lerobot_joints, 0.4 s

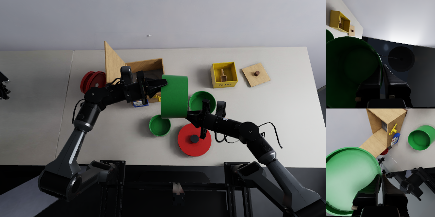R joints 26 60 -37 82 38 31, 207 -49 303, 39 86 -34, -64 -1 -77, 5. L joints -15 76 -63 -88 54 -5, 277 36 432, 34 -93 -11, 19 -5 98, 5. Camera -1 1 1031, 30 5 -95, 1 -100 -5
{"right_j1.pos": 25.9, "right_j2.pos": 59.9, "right_j3.pos": -36.6, "right_j4.pos": 81.7, "right_j5.pos": 37.8, "right_j6.pos": 30.7, "right_grip.pos": 5, "left_j1.pos": -14.6, "left_j2.pos": 75.6, "left_j3.pos": -63.3, "left_j4.pos": -87.8, "left_j5.pos": 53.9, "left_j6.pos": -4.9, "left_grip.pos": 5}

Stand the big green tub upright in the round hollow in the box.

{"right_j1.pos": 26.3, "right_j2.pos": 59.9, "right_j3.pos": -36.9, "right_j4.pos": 80.9, "right_j5.pos": 37.3, "right_j6.pos": 31.9, "right_grip.pos": 17, "left_j1.pos": -14.6, "left_j2.pos": 75.4, "left_j3.pos": -63.1, "left_j4.pos": -87.9, "left_j5.pos": 53.9, "left_j6.pos": -4.6, "left_grip.pos": 0}
